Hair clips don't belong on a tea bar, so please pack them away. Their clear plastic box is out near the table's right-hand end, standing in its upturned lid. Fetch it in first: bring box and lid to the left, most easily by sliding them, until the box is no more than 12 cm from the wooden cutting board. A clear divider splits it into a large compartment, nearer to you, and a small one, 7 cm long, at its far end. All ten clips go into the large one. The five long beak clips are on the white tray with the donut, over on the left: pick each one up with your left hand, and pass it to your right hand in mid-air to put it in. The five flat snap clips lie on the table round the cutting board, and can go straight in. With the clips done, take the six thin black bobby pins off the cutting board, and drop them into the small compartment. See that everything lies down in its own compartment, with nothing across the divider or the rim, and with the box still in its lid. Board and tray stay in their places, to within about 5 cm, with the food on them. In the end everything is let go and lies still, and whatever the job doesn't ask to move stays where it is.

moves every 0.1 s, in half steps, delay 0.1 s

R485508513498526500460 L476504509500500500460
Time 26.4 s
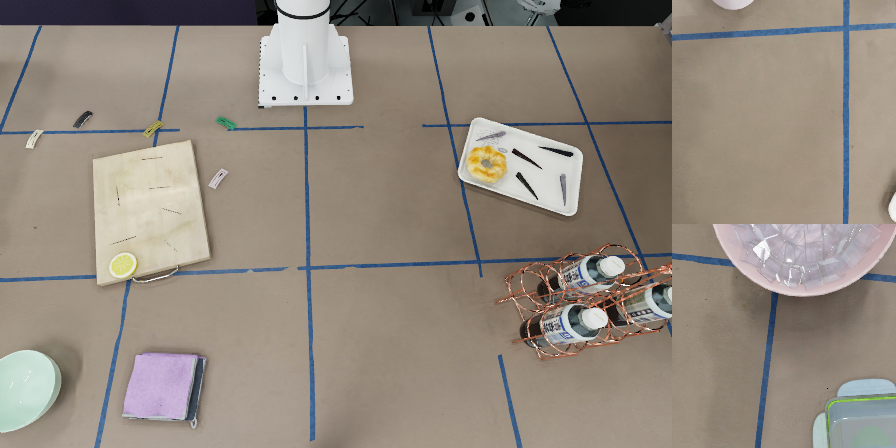C565 R278655349501600510402503481087 L710650375505599511400505500088

R473516529498552502460 L451506520498500500460
R454526546496584502460 L404512538496498502460
R439534559496608504490 L364516552494498502490
R431538567494622504460 L329520567494498504460
R425540573494632506474 L306522576492498504461
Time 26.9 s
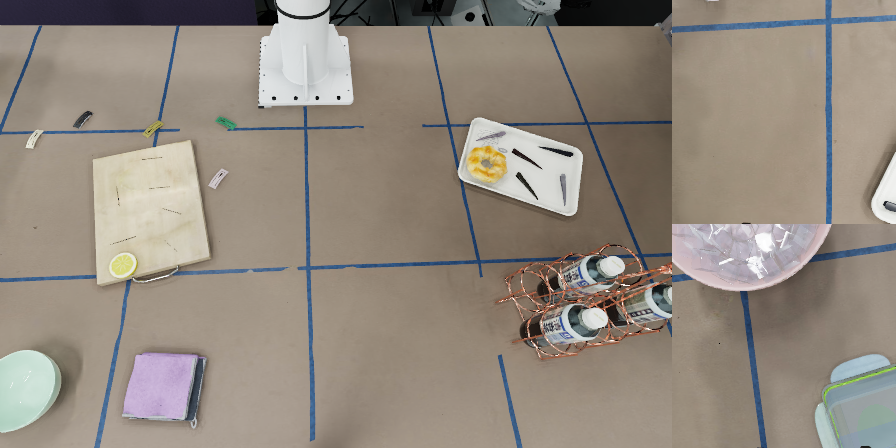C565 R273658353503600508401502511059 L700652379504599510400505499056

R423542575494636506489 L294522581492498504476
R423542577494638508493 L286522585492496504477
R425546573494638508495 L284522587492496504481
R429548569494640510500 L282522586492496506493
R437562561496618508500 L286522585492496506500
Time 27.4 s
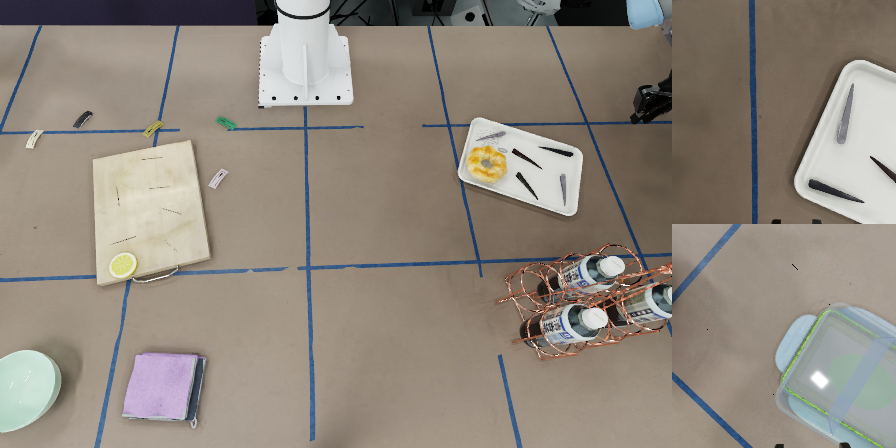C565 R262664364503600502432500573040 L670656391503600506400503498024

R444576554498596506500 L288522583492496506500
R460580540498564504500 L308520576492496504500
R475580527500538502500 L327518568494498504500
R485560517500520502500 L359514556494498504500
R492540510500510500500 L388510545
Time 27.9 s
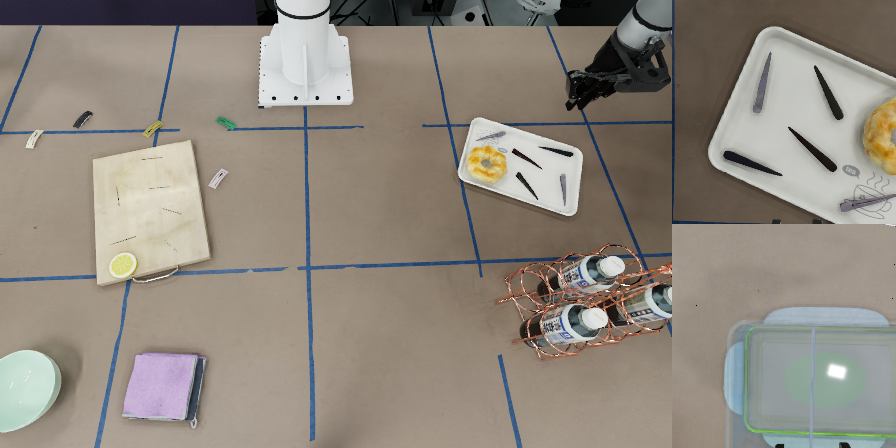C565 R254675371500600500471500596040 L640659402501600502400501496024

R496522506 L425506531
R498510502 L453502520
R500504502 L473500511
L488500505
L494500504
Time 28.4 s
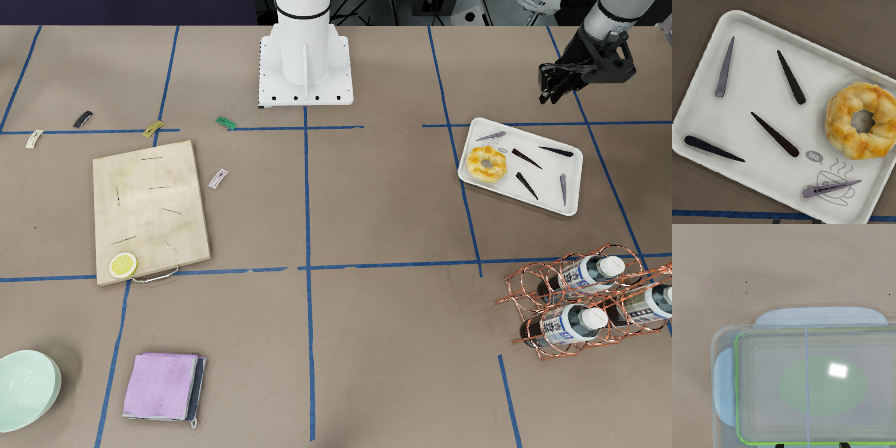C565 R253679372500600500474500597040 L629661407500600500400500495024

hold
hold
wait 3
R498518500
R498536500
R496556502
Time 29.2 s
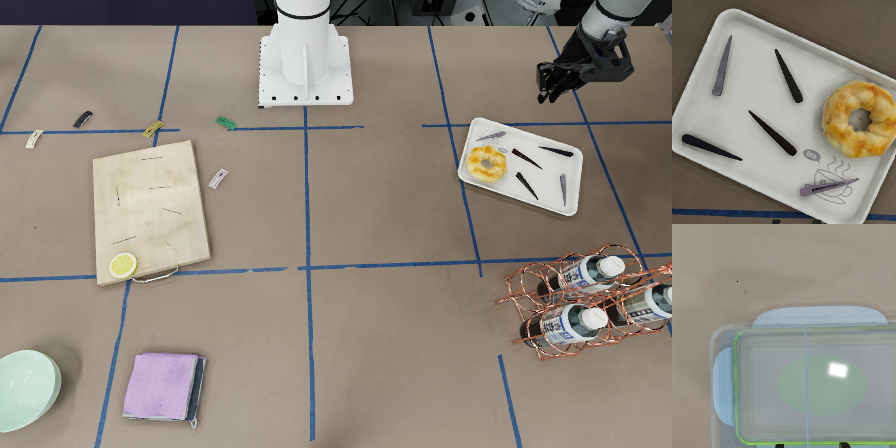C565 R253679372500600500474500597040 L628661407500600500400500495024

R496568500
R498568500
R498564500
R498546500
R500530500
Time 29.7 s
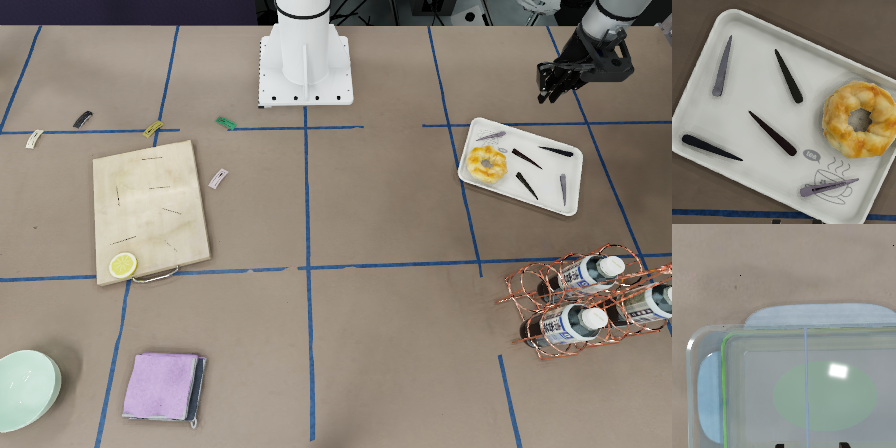C565 R253688373500600500474500597040 L628660407500600500400500496024

R500516498500500500460
R500508498500500500460
R500504498500500500460
hold
R500498498500500500468
